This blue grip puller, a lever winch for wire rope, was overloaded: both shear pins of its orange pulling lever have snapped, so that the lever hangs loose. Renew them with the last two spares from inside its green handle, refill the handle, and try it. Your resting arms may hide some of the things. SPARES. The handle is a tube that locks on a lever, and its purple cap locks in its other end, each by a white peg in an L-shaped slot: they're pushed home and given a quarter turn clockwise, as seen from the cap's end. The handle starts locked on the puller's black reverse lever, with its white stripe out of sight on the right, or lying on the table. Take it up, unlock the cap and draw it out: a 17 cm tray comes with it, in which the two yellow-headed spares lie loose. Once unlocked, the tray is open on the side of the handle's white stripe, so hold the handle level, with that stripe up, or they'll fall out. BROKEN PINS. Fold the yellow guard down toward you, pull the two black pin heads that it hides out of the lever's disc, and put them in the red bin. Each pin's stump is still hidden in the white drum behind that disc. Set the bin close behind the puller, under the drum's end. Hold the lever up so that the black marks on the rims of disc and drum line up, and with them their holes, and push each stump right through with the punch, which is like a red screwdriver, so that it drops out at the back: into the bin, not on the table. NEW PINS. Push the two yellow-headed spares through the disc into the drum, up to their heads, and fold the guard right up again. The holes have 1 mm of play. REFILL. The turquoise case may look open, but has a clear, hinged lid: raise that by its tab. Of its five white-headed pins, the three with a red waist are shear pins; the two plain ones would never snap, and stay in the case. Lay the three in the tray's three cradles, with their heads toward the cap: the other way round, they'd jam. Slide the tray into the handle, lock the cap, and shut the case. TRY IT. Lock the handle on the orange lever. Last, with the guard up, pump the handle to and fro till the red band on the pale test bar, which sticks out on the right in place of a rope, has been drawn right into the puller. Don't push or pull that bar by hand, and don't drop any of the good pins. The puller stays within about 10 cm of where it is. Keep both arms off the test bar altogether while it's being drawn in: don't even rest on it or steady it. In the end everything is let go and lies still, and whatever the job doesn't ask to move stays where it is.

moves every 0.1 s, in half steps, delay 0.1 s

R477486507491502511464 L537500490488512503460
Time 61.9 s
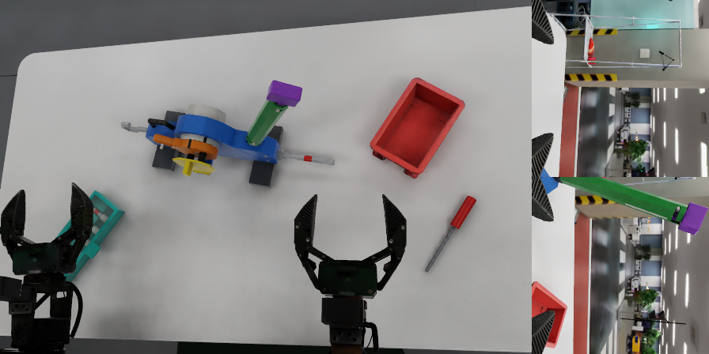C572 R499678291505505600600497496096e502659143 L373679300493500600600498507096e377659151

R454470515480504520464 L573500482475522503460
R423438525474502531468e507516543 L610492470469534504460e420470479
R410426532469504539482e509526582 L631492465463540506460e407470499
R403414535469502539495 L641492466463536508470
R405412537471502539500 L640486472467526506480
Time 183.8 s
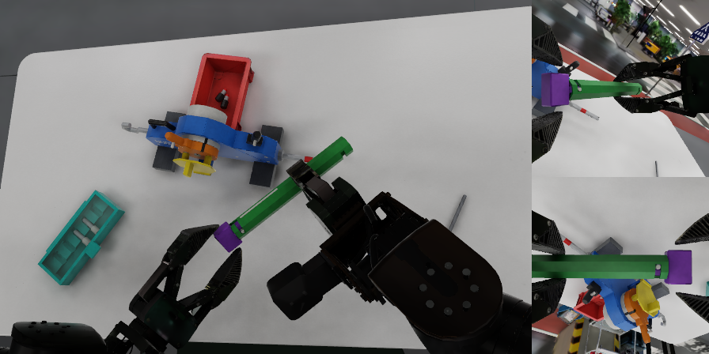C572 R480677291454572552457431558027e569591208 L455676271555530578540573444057e344618227

R504498502
R504500502
hold
L479492475
L459482451498500500500
R473480509489504511490 L419492472483498492500
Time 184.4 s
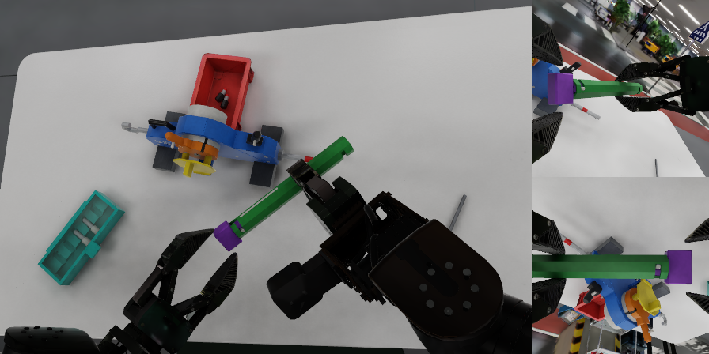C572 R481677291454572552457431558027e568590209 L451674266555531578540572443057e339614221

R444460518477506524490 L391502505472496483500
R410432534472508535490 L365510537470490482500
R401424541465512540490 L366516543468490482500
R390420542463512544490 L363516549470490482500
R393424540463512544490 L363516549468490484500
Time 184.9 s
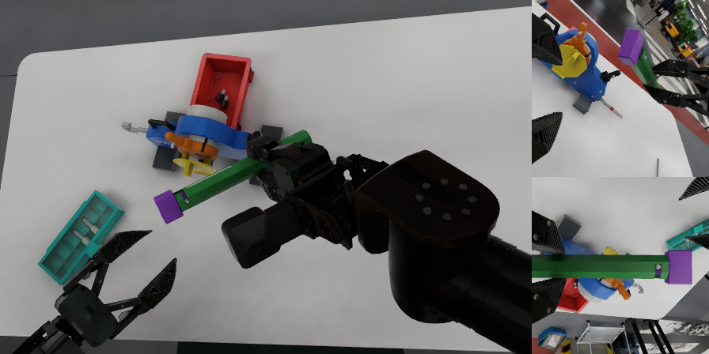C572 R460662297436568536484443581027e561591218 L423677270560542568552544427057e321601197

R391436536463512544490e450536551 L365514551468492484500
R389446533463512544490e444546548 L367506553470492482500
R386460527460512546490 L365510553470490482500
R384464525460512546490 L367510551470490482500
R385468521461512544490 L390508544476494485500
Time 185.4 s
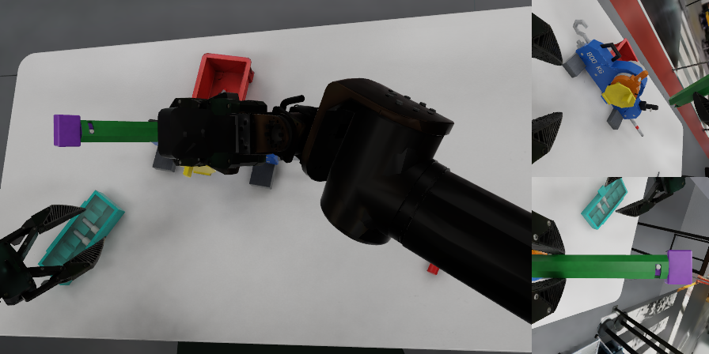C572 R432649304416549523512475596027e548600230 L392681280565552555560509421057e317596183

R385470523461512544490 L409506538481494490500
R427492536474510531490 L453504523491496495500
R470516547486506518490e448550512 L484498512
R498516534493504509490e471532503 L502498502
R497504512
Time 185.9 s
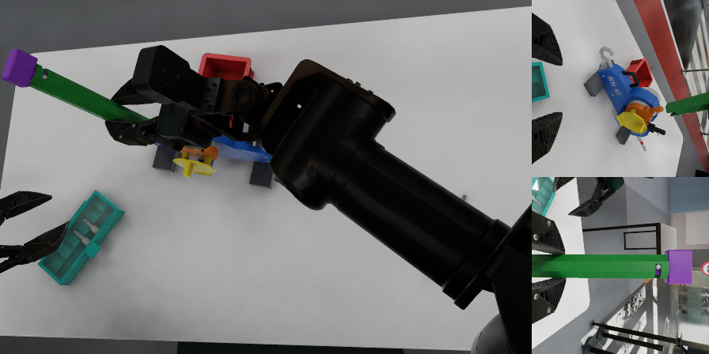C572 R417649312408533521522500598027e534609235 L380682284566553553563500422057e317595184

R496496500
R494496499
R494496499
R496496500
hold
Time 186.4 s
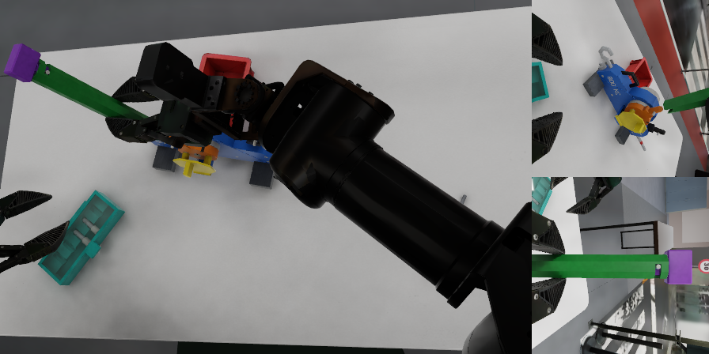C572 R416648312407532521522500598027e533611235 L380682284566553553563500422057e317595184

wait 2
R504504500
R508510499
R508512499
R508516501
R508518499
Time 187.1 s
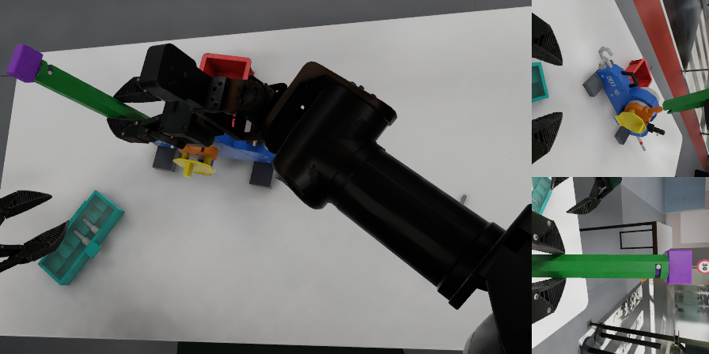C572 R417649312407531521522500598027e534612235 L380682284566553553563500422057e317595184

R508522497
R508522497
R510522499
R510522499
R510522499
